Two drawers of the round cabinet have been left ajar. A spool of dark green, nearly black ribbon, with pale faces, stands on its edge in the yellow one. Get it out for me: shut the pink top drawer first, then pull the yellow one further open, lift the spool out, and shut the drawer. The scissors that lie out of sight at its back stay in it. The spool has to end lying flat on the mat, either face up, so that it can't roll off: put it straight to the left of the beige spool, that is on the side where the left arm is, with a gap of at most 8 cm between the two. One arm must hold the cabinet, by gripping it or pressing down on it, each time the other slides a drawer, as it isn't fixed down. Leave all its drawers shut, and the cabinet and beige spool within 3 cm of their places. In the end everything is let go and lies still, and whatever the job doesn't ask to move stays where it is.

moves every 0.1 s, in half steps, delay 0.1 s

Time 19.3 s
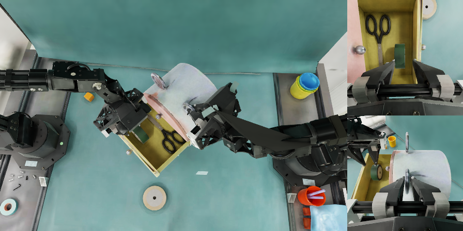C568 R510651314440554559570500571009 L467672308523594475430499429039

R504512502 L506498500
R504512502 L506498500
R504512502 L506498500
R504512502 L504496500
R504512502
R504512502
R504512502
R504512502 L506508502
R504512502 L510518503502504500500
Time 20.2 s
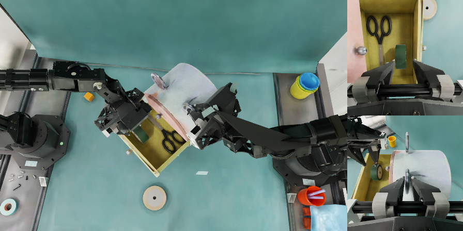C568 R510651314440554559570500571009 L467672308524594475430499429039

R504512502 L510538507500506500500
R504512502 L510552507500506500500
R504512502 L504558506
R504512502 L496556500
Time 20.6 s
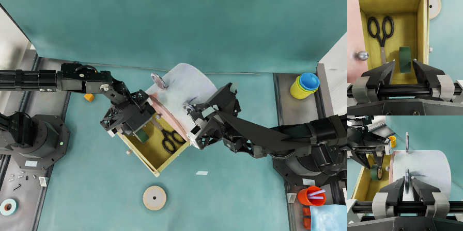C568 R510651314440554559570500571009 L470677309525594475427501431039

R504512502 L492536498
R504512502 L490522499
R504512502 L490512499498500504461
R504512502 L490512499498500504461
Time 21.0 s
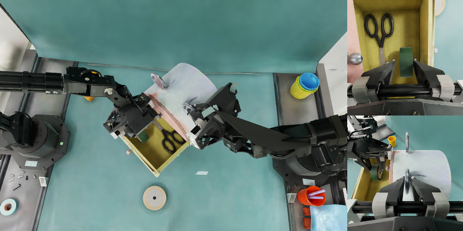C568 R510651314440554559570500571009 L471681309525594475427501431033

R504512502 L490510497500500504473
R504512502 L490512499500500504473
R504512502 L490510499500500504473
R504512502 L490510499
R504512502 L490510499
R504512502 L490490499502500502490
R504512502 L490468497506500500490
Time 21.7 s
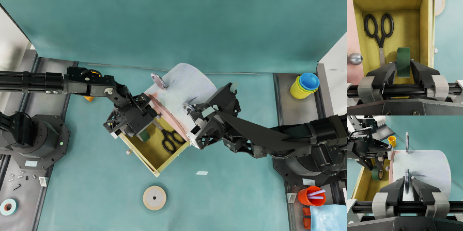C568 R510651314440554559570500571009 L471681309525594475427501431027

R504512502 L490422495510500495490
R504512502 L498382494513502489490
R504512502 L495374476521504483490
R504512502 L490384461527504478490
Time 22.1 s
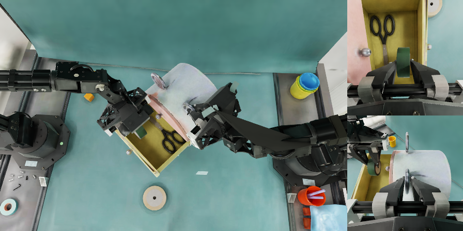C568 R510651314440554559570500571009 L469670309526595481428506431027

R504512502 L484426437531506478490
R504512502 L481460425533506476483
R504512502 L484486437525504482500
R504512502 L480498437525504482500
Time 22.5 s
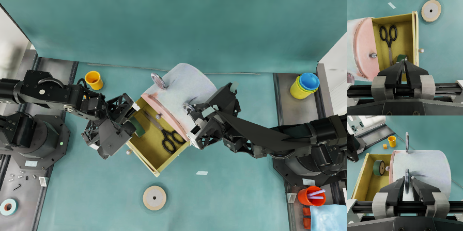C568 R510651314440554559570500571009 L467658299537593496428526435000

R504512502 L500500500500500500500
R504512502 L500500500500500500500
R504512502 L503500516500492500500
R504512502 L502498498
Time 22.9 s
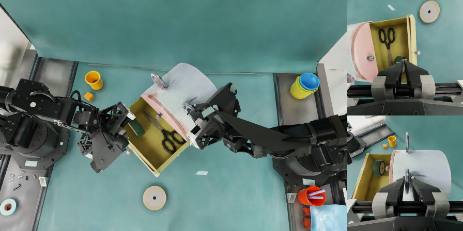C568 R510651314440554559570500571009 L465658296539592500429530437000

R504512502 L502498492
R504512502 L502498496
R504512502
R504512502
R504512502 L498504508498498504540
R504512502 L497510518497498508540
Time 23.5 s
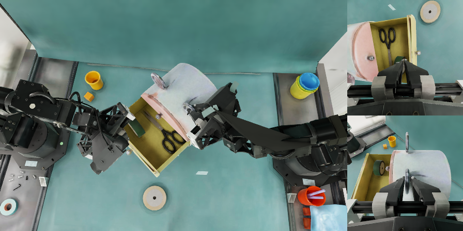C568 R510651314440554559570500571009 L465658296539592501429531437005

R504512502 L492524539491496519531
R504512502 L491532555490494525512
R504512502 L495522542491494519500
R504512502 L498518534491496515500
